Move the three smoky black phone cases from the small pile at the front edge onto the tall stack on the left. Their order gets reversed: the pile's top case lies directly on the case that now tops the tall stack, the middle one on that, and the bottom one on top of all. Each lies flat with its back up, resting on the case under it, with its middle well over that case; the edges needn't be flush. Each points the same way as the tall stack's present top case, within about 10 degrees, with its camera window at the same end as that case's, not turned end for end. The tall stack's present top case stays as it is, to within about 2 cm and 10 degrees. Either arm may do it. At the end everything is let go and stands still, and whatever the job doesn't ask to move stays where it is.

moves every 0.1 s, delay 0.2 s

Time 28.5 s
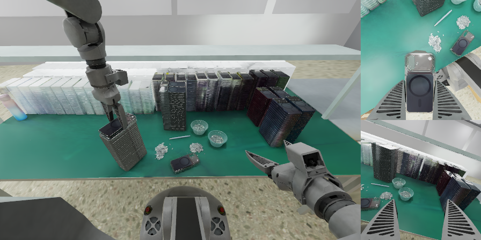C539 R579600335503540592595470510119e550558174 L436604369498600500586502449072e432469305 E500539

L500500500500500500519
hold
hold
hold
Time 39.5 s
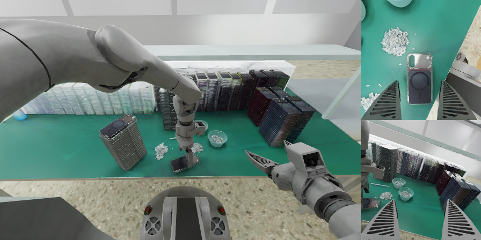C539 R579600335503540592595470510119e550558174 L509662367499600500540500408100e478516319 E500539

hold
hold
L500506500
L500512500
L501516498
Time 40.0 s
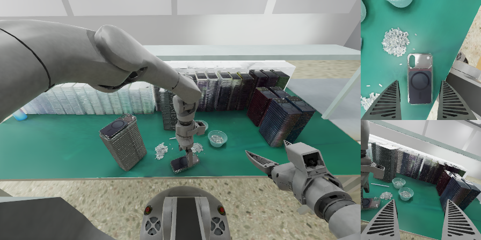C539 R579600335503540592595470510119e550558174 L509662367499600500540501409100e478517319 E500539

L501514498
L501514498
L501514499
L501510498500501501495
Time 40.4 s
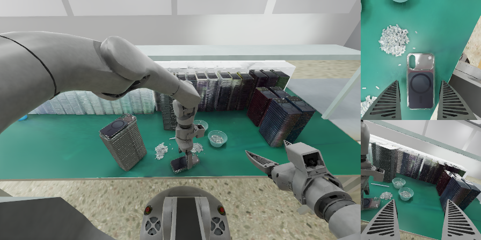C539 R579600335503540592595470510119e550558174 L509667367499600500541501409100e479521319 E500539

L501504498500501501495
L501501498500500500492e495502502
L499501499500500500492e494501503
L497502497499500500492
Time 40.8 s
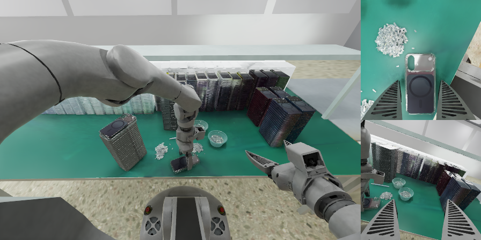C539 R579600335503540592595470510119e550558174 L510669367499600501540501408093e480523318 E500539

L499501498500500500492
L503499499500500499492
L502499500500500500492
L501499501500500500492
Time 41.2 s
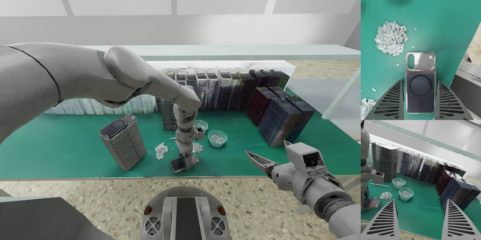C539 R579600335503540592595470510119e550558174 L509670366498600501540501408078e479523319 E500539

L500500501500500500492
L500500500500500500492
L499500500500500500492
L499500500500500500495
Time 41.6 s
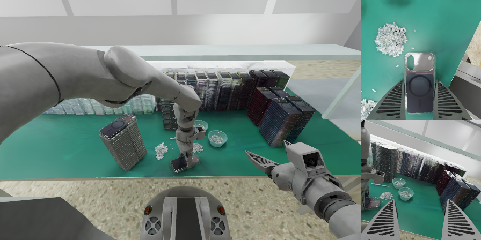C539 R579600335503540592595470510119e550558174 L510670367499600500540501408073e479523319 E500539

L499500500500500500506
L500494500
L500488500
L500484501
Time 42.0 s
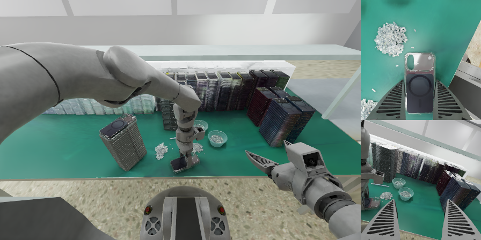C539 R579600335503540592595470510119e550558174 L509669366498600500540501408073e479522319 E500539

L501483501
L501488500
L499488500500498500500
L498486498
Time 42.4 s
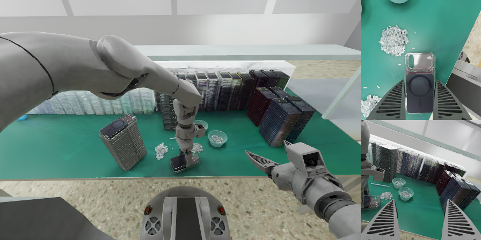C539 R579600335503540592595470510119e550558174 L509664367498600501540501408073e477518320 E500539

L497484499500497500500e486489505
L497484499500497500500e485489505
L492486499500497500500
L494485499499497500500
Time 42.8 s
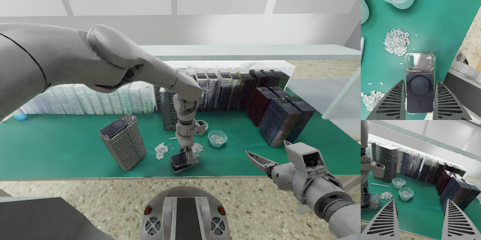C539 R579600335503540592595470510119e550558174 L509659366498600501543501410073e473514321 E500539

L496484499499497500500
L499489499
L497490498500498499500
L496488497500497499500
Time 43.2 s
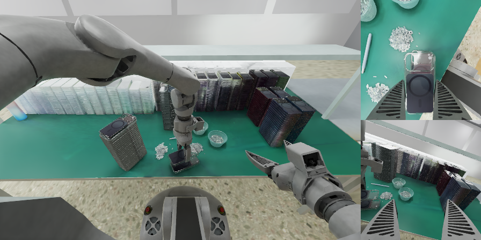C539 R579600335503540592595470510119e550558174 L506654366498600500545501411073e470510322 E500539

L494485498500496500500
L494485498500496500500
L493485497500497499500
L493485497499497499500
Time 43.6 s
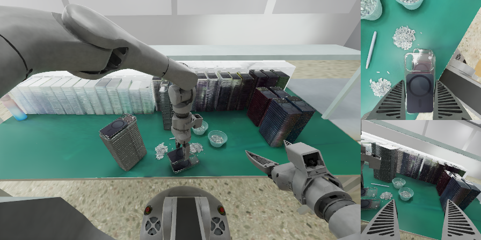C539 R579600335503540592595470510119e550558174 L504649365498600501549502413073e466506322 E500539

L494484498499497500500
L496487498500497500500
L495488497500497500500
L493488497500497499500
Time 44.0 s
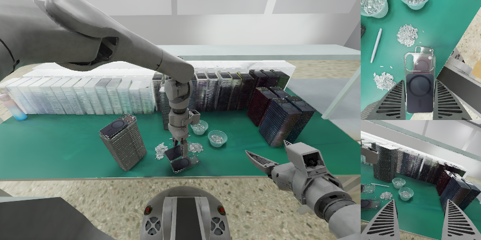C539 R579600335503540592595470510119e550558174 L502644365498600501552502414073e462502322 E500539

L492486497500496499500
L492486497499496499500e494485497
L493486497499496500500e497484496
L494485499501496500500
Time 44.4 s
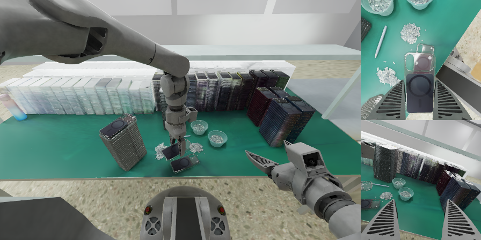C539 R579600335503540592595470510119e550558174 L498640363498600500556501417073e458498322 E500539

L493486498501497500500
L493489498500497499500
L493489498499497499500
L492489497499496500500e495488496
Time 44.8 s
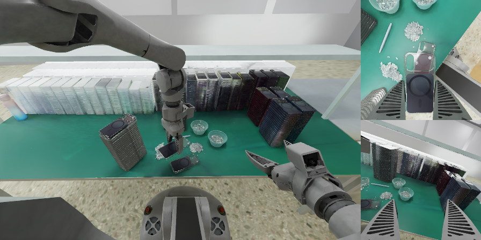C539 R579600335503540592595470510119e550558174 L496635363498600501559502419073e455493320 E500539

L490488496500496500500
L491487497501496500500
L491487497500496499500
L491487498500496499500
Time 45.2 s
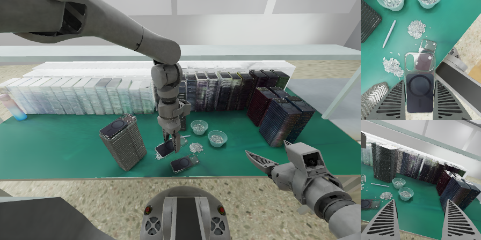C539 R579600335503540592595470510119e550558174 L492631361498600500563502422073e452490319 E500539

L491487497500496500500
L493490497500496500500e497489495
L492490497499497500500
L493488498500497499500
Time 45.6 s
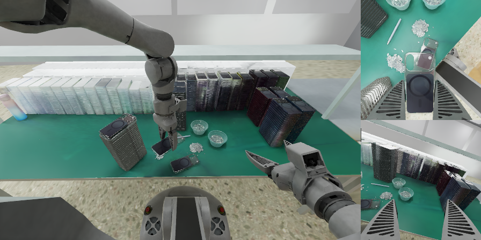C539 R579600335503540592595470510119e550558174 L488627360498600500567502425073e448486318 E500539

L491487496500496499500
L490487496500495500500
L491487497500496500500
L491488497500496500500
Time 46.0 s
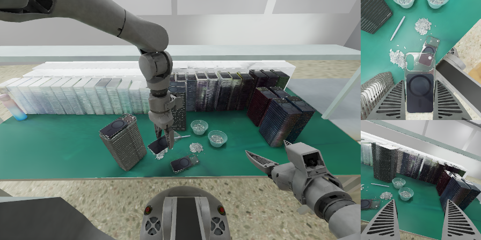C539 R579600335503540592595470510119e550558174 L485622359498600500570501429073e446482316 E500539

L490488496500496499500
L492490497500497499500
L493490497499496500500e497490494
L492489496499496500500e499489493
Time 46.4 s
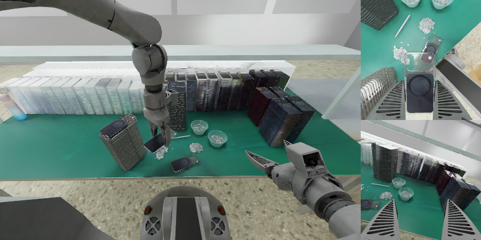C539 R579600335503540592595470510119e550558174 L481618358498600500573502431073e443478313 E500539

L491487498500497500500
L492487497500496499500
L492487496500496499500
L491487496500496500500
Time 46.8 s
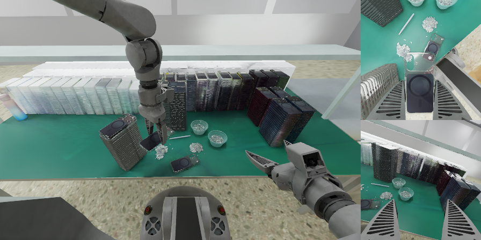C539 R579600335503540592595470510119e550558174 L478614357498600500576501435073e441475311 E500539

L491488496500496500500
L492490496500497500500
L493490496500497499500
L492489496499497499500
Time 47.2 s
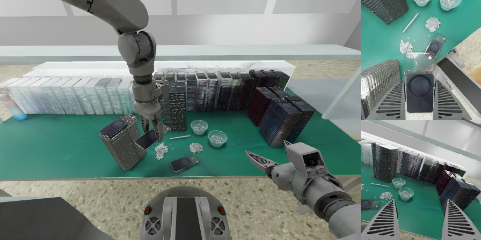C539 R579600335503540592595470510119e550558174 L474610356498600500579502438073e438472308 E500539

L491488496499497500500
L491488495500496500500e497489491
L491487496500496499500
L492486498500497499500
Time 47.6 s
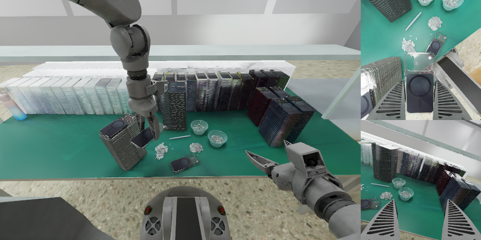C539 R579600335503540592595470510119e550558174 L470606355497600499581502441073e435469306 E500539

L492487496500497499500
L494490496
L493490496500497500500e500491492
L491489496499497500500e501490491
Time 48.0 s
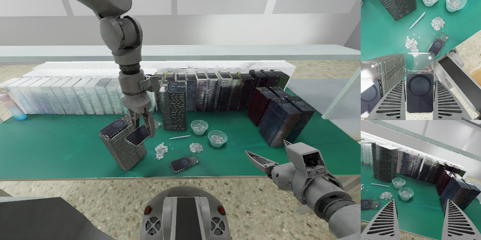C539 R579600335503540592595470510119e550558174 L467602354498600500583501444073e434466302 E500539

L493487497
L492487497500498499500
L490488498501497500500
L491488497
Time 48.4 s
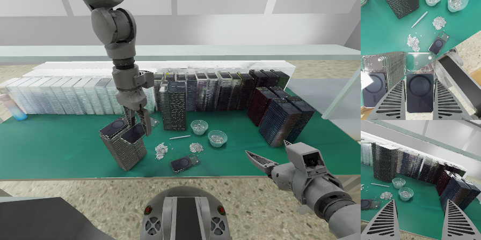C539 R579600335503540592595470510119e550558174 L463598353498600499584501446073e433463299 E500539

L496492497
L499497497
L500500498e504497499
Le504497499
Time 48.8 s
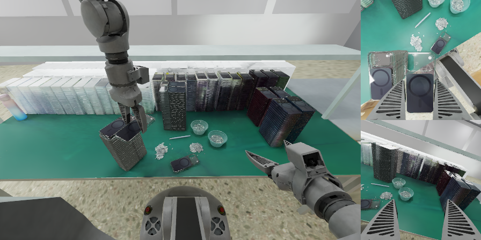C539 R579600335503540592595470510119e550558174 L461595352498600500585502448073e431461297 E500539

hold
hold
hold
hold
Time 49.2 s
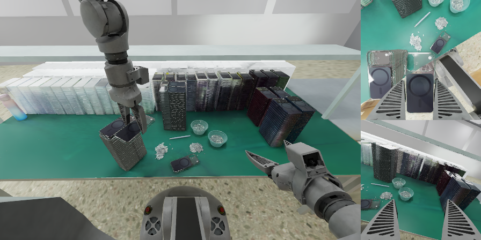C539 R579600335503540592595470510119e550558174 L461595352498600500585501448073e431461297 E500539

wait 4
L495500503
L490500507
L487501508
L488501508
L488501508e501502503
L490501507e505500502
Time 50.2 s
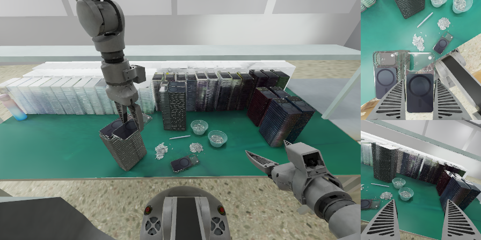C539 R579600335503540592595470510119e550558174 L456595355498600500585502448073e430462297 E500539

L489500508
L489499510
L487501509
L488502508
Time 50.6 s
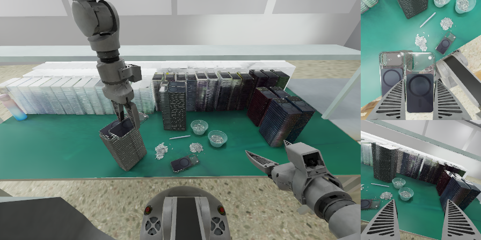C539 R579600335503540592595470510119e550558174 L452595358498600500585502448073e430463298 E500539

L488502507e506501504
L488501507e509499503
L488498512
L491499509
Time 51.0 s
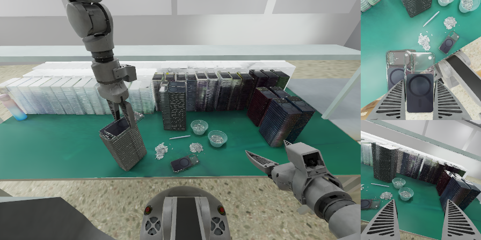C539 R579600335503540592595470510119e550558174 L447596360498600499585501448073e430464299 E500539

L491502507
L490502506e507502505
L489502507e509501505
L490500509
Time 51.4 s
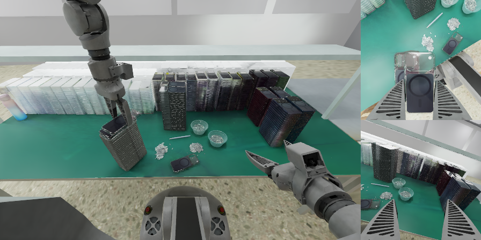C539 R579600335503540592595470510119e550558174 L443596363499600499585501448073e431464300 E500539

L492500509
L492502506
L492503505
L494502504
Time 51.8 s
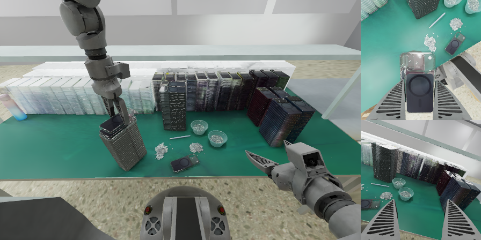C539 R579600335503540592595470510119e550558174 L440596366498600500585502448073e433465301 E500539

L495503503
L495505503e504503504
L495506503e504503504
L497504504
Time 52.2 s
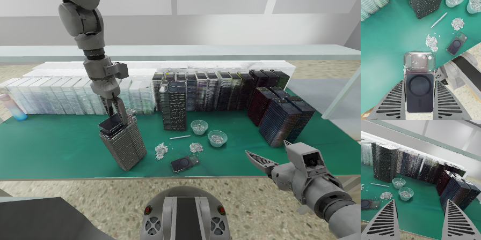C539 R579600335503540592595470510119e550558174 L438597367498600500585501448073e433465302 E500539

L496504503
L496504502
L496504502
L497503502
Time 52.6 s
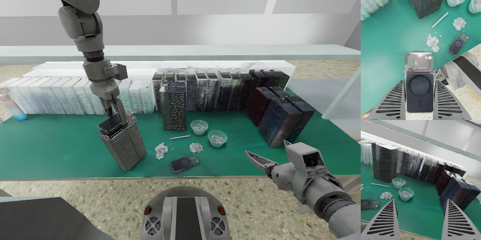C539 R579600335503540592595470510119e550558174 L437598368498600500585502448073e433466303 E500539

L498505501
L498506501
L498506500
L499506500
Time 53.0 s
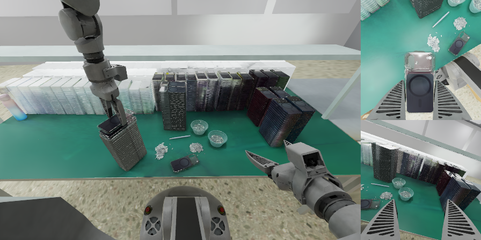C539 R579600335503540592595470510119e550558174 L436600369498600500585501448073e433467303 E500539

L499506500
L500505499
L501505499
L501504499
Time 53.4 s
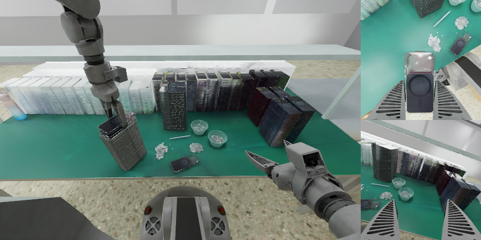C539 R579600335503540592595470510119e550558174 L436601369498600500585502448073e433468304 E500539

L501503498
L501502498
L501501498
hold
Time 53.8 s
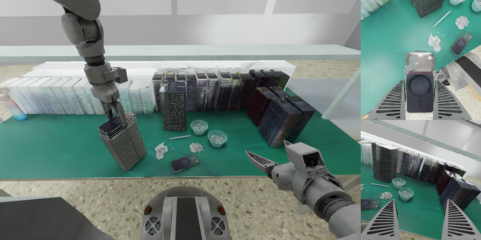C539 R579600335503540592595470510119e550558174 L436602369498600500585502448073e433468304 E500539

hold
L501501500499499499528
L500501500499499499528
L499500500499500500518
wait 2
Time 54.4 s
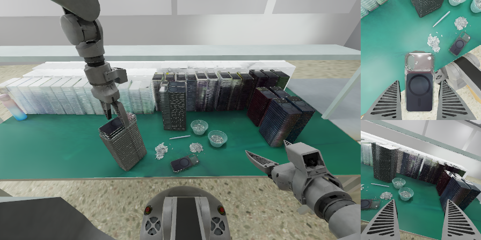C539 R579600335503540592595470510119e550558174 L436602369499600499586500448099e433468304 E500539

hold
hold
L501494500
L502488500
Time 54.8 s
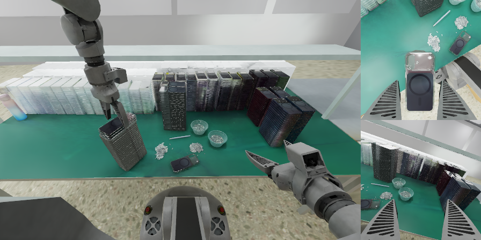C539 R579600335503540592595470510119e550558174 L436602369499600499586501448100e433468304 E500539

L503484502
L503483502
L503483502
L503486502
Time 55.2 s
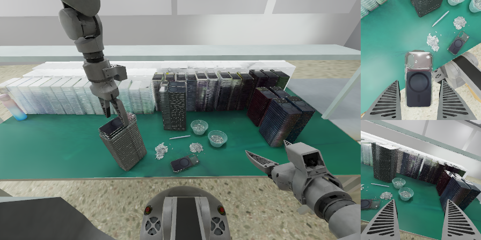C539 R579600335503540592595470510119e550558174 L436598368499600498586500448100e434467303 E500539

L507491502
L512494501501501500500
L517495501
L518495499500502500500
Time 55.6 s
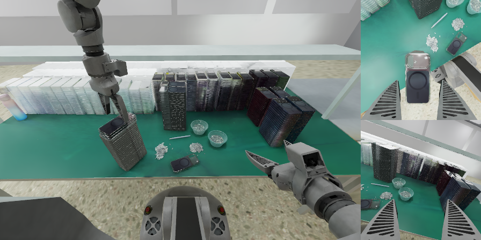C539 R579600335503540592595470510119e550558174 L438594369498600499585501448100e436465302 E500539

L517496499
L517496499
L517497499500501499500
L513497500
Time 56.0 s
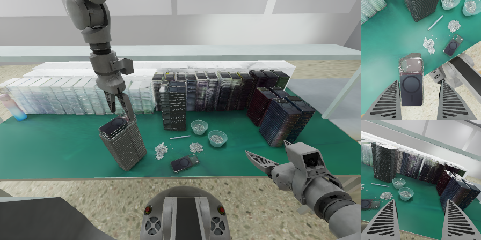C539 R579600335503540592595470510119e550558174 L445593368498600499584501446100e439464302 E500539

L513498500500502500500e513496499
L516499499e515496499
L518498500500502499500
L517499500500502499500
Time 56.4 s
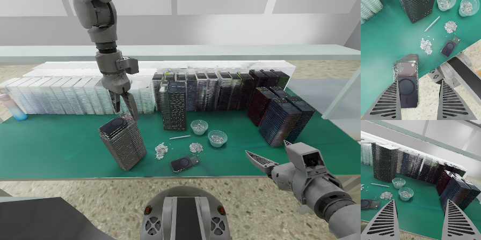C539 R579600335503540592595470510119e550558174 L450592368498600499583501445100e442463303 E500539

L518500500500503499500
L518500500
L517500500500502500500e514498499
L515500500e514498499
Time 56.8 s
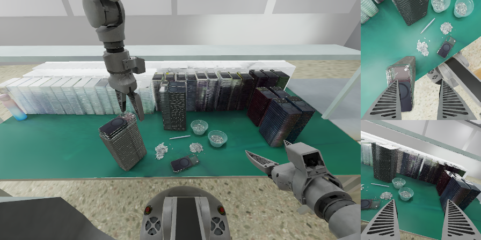C539 R579600335503540592595470510119e550558174 L456592368498600499581501442100e446463303 E500539

L515502500501502500500
L515503501501502499500
L517504499500503499500
L517505499
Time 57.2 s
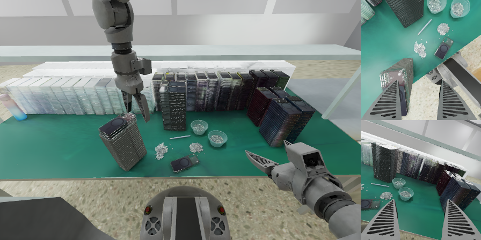C539 R579600335503540592595470510119e550558174 L461593368498600500580501440100e450463303 E500539

L518506499500502499500
L517505500500503499500
L517505499e514502501
L514505499500502500500e514502501
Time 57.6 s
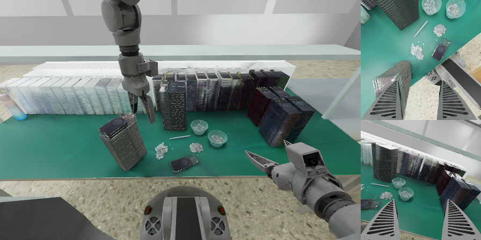C539 R579600335503540592595470510119e550558174 L467595368498600499578501437100e453464304 E500539

L513506500500502500500
L513508500500503500500
L514511500
L514511500500502499500
